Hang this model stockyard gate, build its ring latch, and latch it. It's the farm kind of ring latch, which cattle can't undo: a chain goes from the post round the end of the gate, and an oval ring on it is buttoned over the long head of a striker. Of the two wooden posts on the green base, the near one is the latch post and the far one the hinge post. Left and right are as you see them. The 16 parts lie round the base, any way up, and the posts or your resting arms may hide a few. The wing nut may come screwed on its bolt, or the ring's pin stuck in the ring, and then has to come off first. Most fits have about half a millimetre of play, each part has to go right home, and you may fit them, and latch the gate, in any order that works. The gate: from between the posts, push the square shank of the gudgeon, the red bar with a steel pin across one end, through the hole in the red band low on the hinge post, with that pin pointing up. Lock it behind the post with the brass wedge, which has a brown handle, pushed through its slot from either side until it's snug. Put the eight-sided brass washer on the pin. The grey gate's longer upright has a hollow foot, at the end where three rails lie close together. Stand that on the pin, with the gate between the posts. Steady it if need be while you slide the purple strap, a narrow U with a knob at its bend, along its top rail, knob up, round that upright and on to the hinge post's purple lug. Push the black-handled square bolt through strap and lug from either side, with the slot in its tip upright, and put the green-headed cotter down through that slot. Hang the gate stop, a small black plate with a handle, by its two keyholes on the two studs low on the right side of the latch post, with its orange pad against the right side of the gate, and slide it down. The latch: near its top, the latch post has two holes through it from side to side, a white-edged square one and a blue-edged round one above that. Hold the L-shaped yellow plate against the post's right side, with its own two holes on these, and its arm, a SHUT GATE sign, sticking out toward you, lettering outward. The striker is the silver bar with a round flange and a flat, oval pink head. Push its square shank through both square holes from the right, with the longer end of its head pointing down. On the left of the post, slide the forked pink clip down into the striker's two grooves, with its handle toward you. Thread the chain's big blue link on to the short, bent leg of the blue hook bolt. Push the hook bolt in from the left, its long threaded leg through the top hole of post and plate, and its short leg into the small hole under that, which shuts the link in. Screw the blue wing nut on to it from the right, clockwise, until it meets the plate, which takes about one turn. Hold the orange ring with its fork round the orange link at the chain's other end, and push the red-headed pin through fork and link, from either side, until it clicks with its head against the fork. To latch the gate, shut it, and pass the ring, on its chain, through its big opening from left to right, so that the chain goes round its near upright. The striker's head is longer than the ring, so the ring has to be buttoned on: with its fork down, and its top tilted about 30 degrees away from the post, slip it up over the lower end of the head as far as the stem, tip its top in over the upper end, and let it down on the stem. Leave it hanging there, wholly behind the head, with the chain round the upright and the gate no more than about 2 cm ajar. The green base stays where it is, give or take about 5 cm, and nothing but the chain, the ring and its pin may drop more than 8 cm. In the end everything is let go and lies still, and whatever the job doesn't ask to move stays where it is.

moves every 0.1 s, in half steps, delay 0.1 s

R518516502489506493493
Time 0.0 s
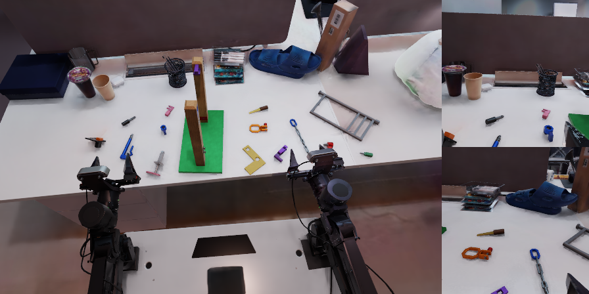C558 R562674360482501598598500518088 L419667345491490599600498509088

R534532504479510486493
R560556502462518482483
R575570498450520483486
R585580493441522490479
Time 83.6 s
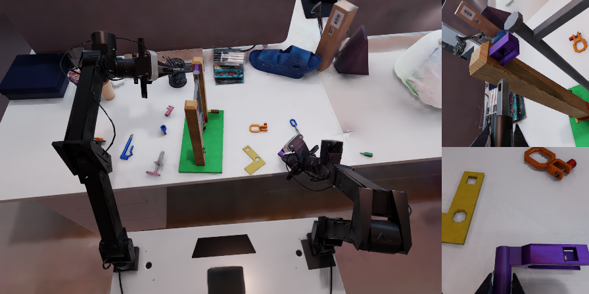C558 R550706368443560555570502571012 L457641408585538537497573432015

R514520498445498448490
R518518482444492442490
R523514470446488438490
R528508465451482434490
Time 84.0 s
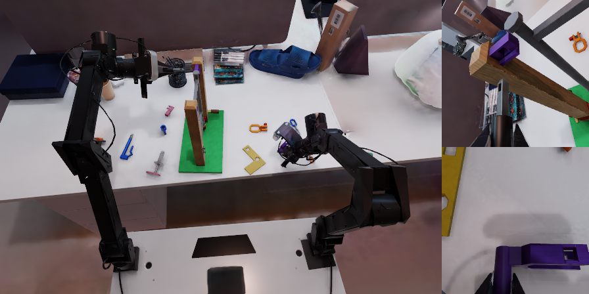C558 R551708369464588530568502574012 L457641408585538537497573432015

R532504463455478433490
R533500469459474433490
R535498474461470433490
R532496481465466432490
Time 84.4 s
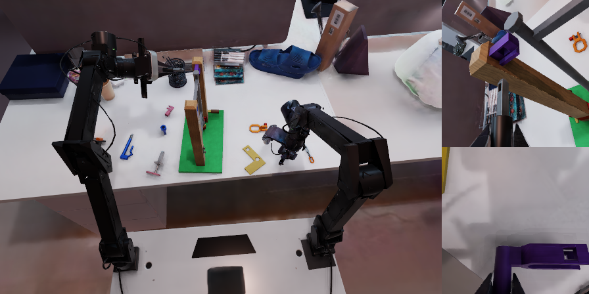C558 R555709365500600502555499584012 L457641408585538537497573432015

R532494487467462432490
R526494497471460437490
R524494505474460439490
R519496506481468454490
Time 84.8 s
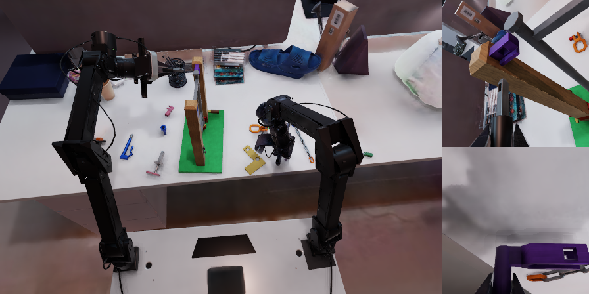C558 R559709364538592488532499595012 L457641408585538537497573432015

R516500504487476466490
R516506500494488479490
R514512498497494488490
R512506497499498492490
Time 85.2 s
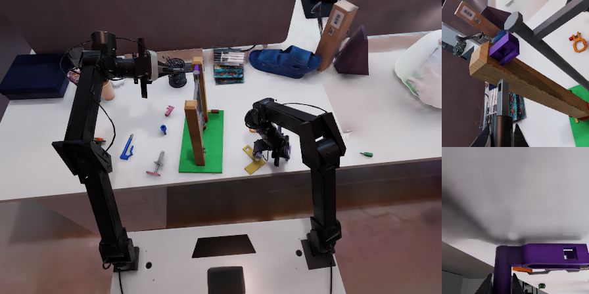C558 R560711365553584488520501598012 L457641408585538537497573432015

R512498499499498492490
R512496499499498492490
R510498497499498494490
R510498497499498494490
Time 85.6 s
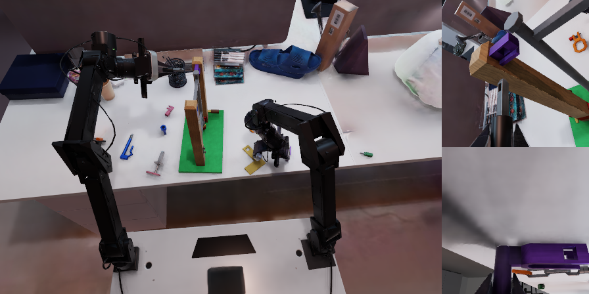C558 R561712365554583488520501598012 L457641408585538537497573432015

R510498497499498494490
R508496497
R506498497
R504498496
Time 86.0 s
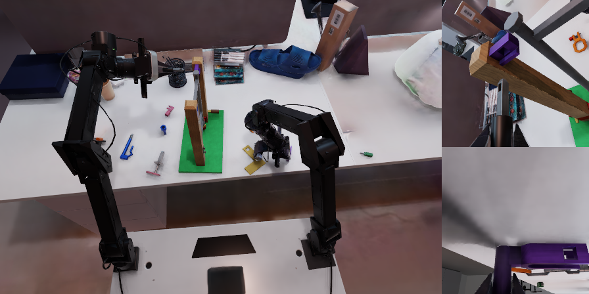C558 R561712365555583489519501598012 L457641408585538537497573432015

R504498498
hold
hold
hold
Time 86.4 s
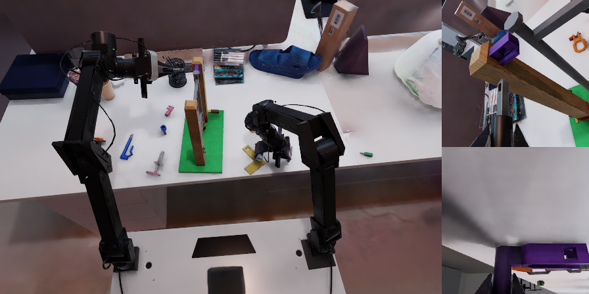C558 R562712365556582488519501598012 L457641408585538537497573432015

hold
R500498500500500500514
R498498500500500500511
R498498500500500500508
hold
R488486503
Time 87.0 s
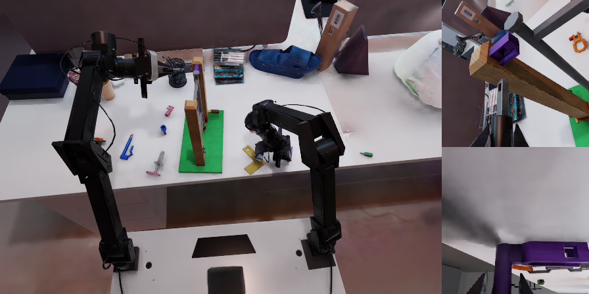C558 R562711364556582488519501598021 L457641408585538537497573432015

R479474506
R474464503
R472460501
R488454503500502504500
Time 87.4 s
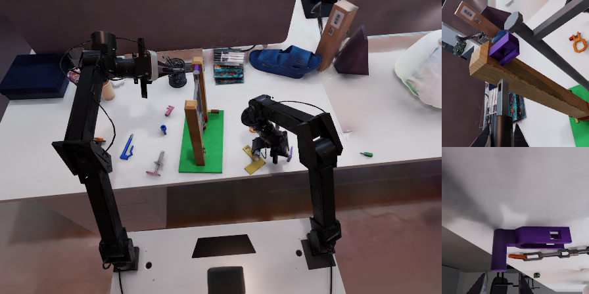C558 R558705367557582490518500598021 L457641408585538537497573432015

R506452505501502506500
R526464499488504515500
R533478489478504522500
R541504470458504538500
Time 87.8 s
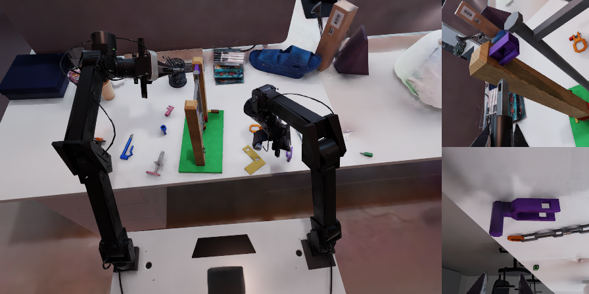C558 R562699367550585483521507598021 L457641408585538537497573432015

R543520456446502553500
R536528449447502567500
R523528450454502576500
R508522459467502583506
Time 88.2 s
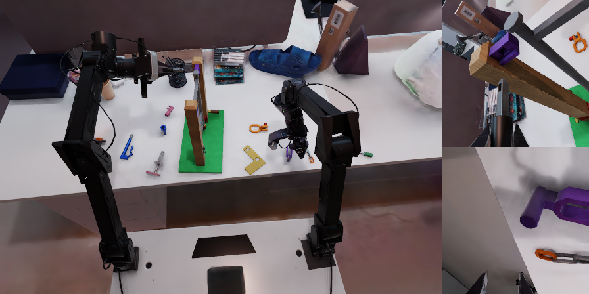C558 R569702359522588457517540590021 L457641408585538537497573432015

R502518464477504586506
R495514475490508589505
R492508483500512591500
R492500499515518586500
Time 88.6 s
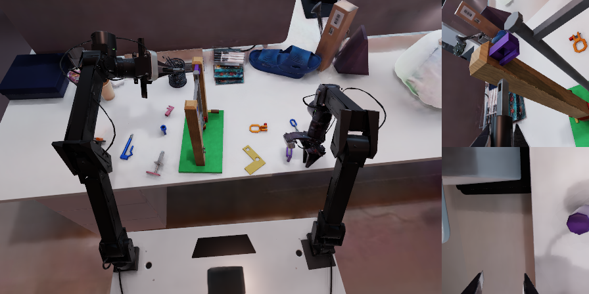C558 R570704353474580446497555584028 L457641408585538537497573432015

R493494507525522583500
R498490520538526578500
R503488528544530573500
R508486539554536562500
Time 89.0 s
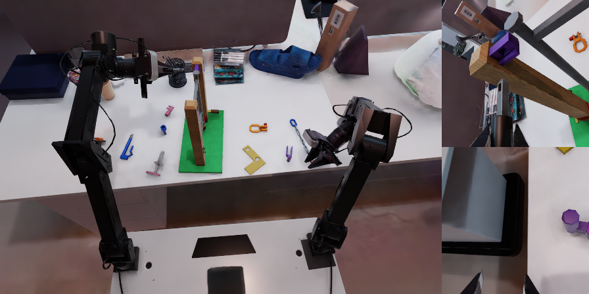C558 R570704354430563466487537592028 L457641408585538537497573432015

R513484544559542555500
R507488543552540544505
R500494540543536533505
R476504532526526523500
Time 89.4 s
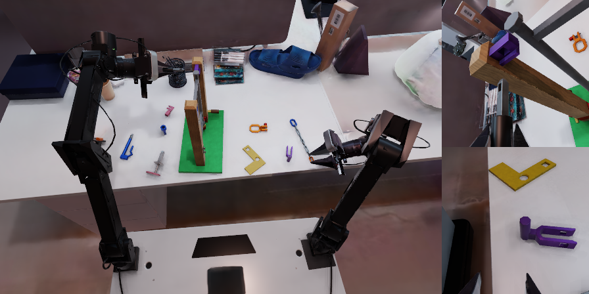C558 R572702361410543502505505600031 L457641408585538537497573432015

R463510524512518517500
R462510516503510512500
R469508511497508510500
R483502508497508508500
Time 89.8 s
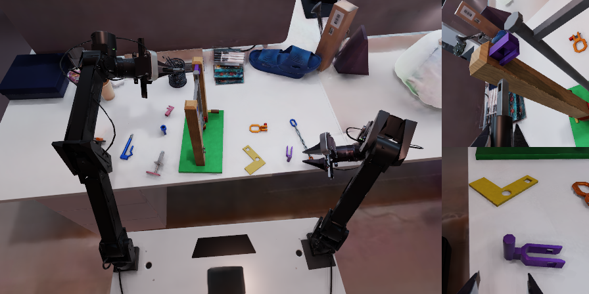C558 R566704363407535511512499599032 L457641408585538537497573432015

R493498507499506506500
R497496508500506504500
R497494508500504504500
R497494508502504504500
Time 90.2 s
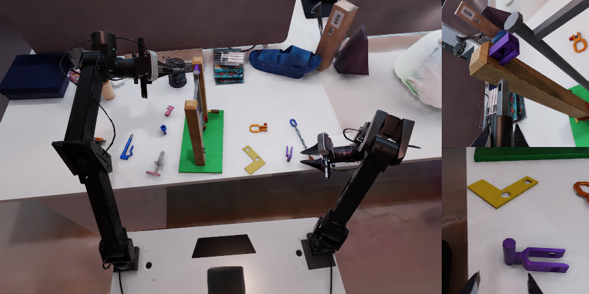C558 R565704364407534512513501599032 L457641408585538537497573432015

R497494506502504504500
R498496504
hold
hold
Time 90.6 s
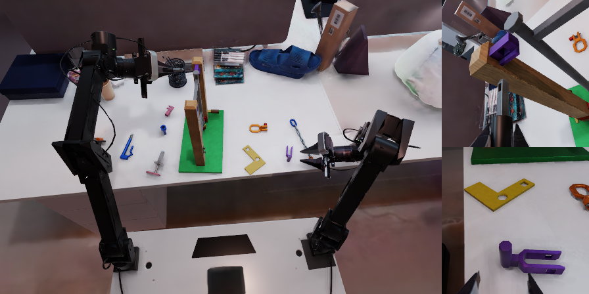C558 R564704364406533513514500599032 L457641408585538537497573432015

hold
hold
R480508502500504502500
R461518506500506502500
R461518510
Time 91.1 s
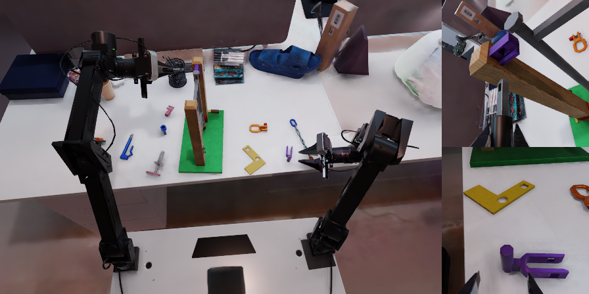C558 R562705364406531514516502599032 L457641408585538537497573432015

R468514513502506498500
R479510512
R483506512
R491502509502502500493
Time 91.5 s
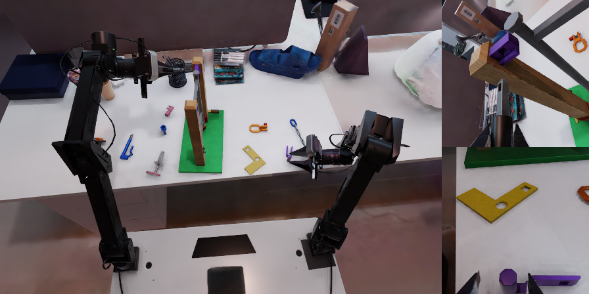C558 R555708365406531516517502598032 L457641408585538537497573432015

R495500508504502500493
R499500506504502498470
R499498506504500498473
R501496506504500498487
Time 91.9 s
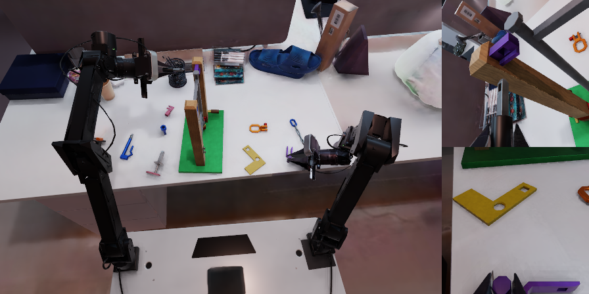C558 R554708365406531516518502598012 L457641408585538537497573432015

R502498504502500500489
R502498502502500500489
R502498502502500500489
R512484499
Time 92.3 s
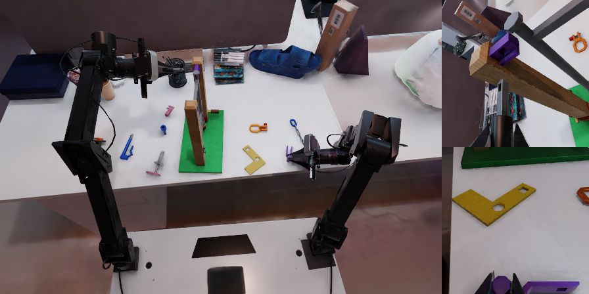C558 R554708366406531516518502598012 L457641408585538537497573432015

R522468498
R523466494
R517472492
R509488493
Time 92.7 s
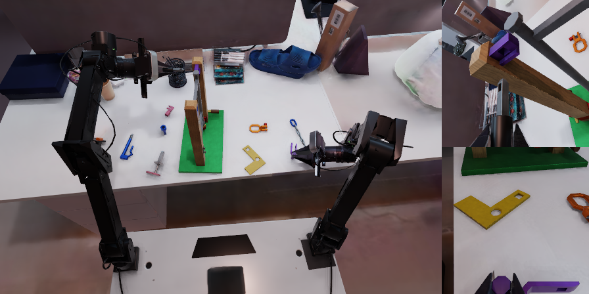C558 R558703366406530518519501598012 L457641408585538537497573432015

R505496494
R502500496
R502502496
R500502496
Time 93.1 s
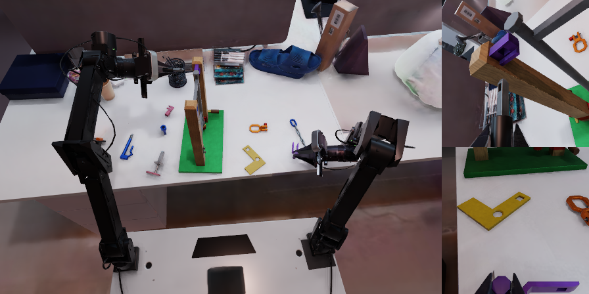C558 R558702366406530517519501598012 L457641408585538537497573432015

R500502496
hold
hold
hold
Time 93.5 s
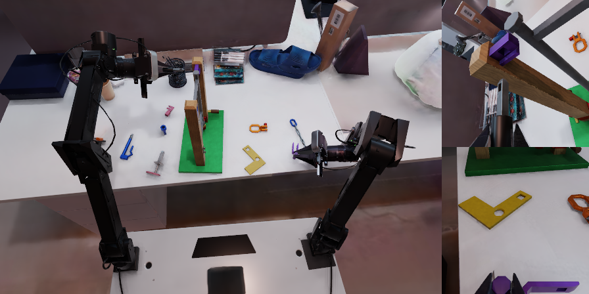C558 R558702365406531517518501598012 L457641408585538537497573432015

hold
R502488504498498498490 L512500499
R503476506498496496490 L524500501
R479464530495492489490 L528498503
R453458547492486483490 L522498504
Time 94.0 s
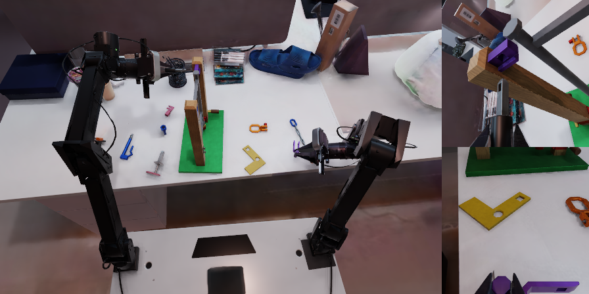C558 R558699367407533515516501599012 L460641408585538536496573432015

R423446562494486481490 L510500503
R411440565492490483490 L502502504
R403432558495496487490 L500502504
R400428550497498490490 L500502504
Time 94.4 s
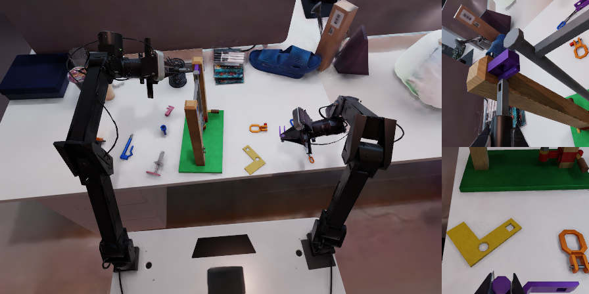C558 R544689377410544504505502600012 L462641408585538536497573432015

R401420540499500494490 L500502504
R400414534
R399410521500502502490
R398406513504502504490
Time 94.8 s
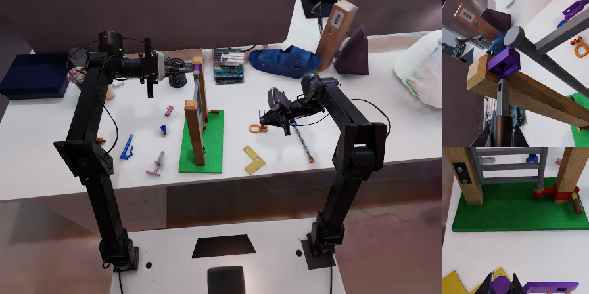C558 R524674383412548501503503600012 L462641408585538537497573432015

R399404503503502508490
R400400497503502510490
R405396490501502512490
R407394484500502514490
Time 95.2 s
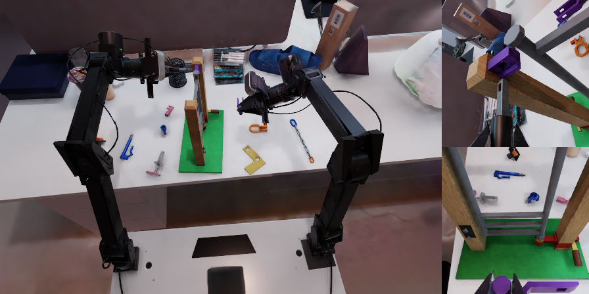C558 R505657381411545500502503600012 L462641408585538537497573432015

R408396478500500516490
R406396476502500518490
R415414483500500516490
R420428491500500514490
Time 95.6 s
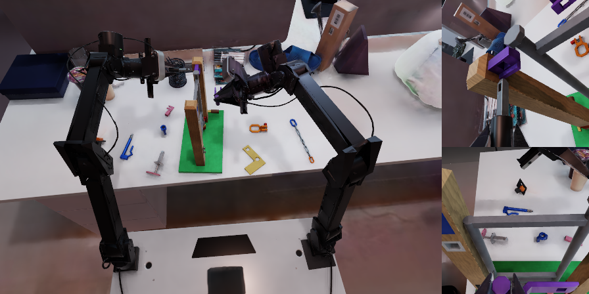C558 R486637375407536498500504600012 L462641408585538537497573432015

R430460511501502510490
R439486524501502506490
R457496528504502504490
R473496525506502505490
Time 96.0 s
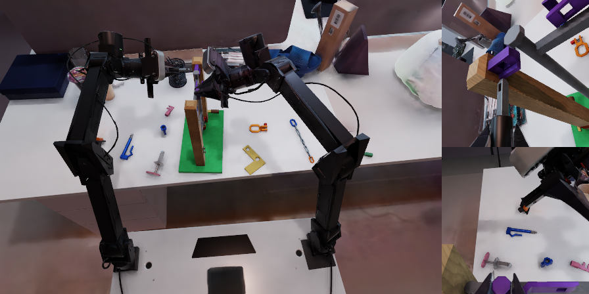C558 R476633376406534497499506600012 L462641408585538537497573432015

R486492519506502505490
R493492513506502505490
R495492510
R493492507
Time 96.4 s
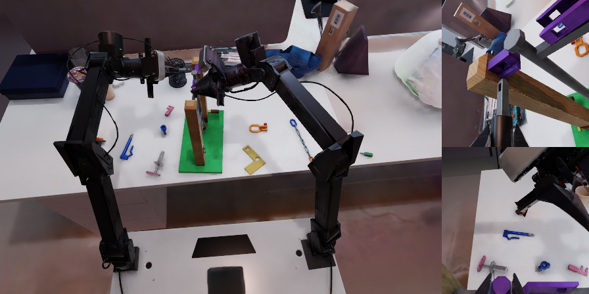C558 R474633378406533498500506600012 L462641408585538537497573432015

R495492508
R495492508
R496492504
R496496502
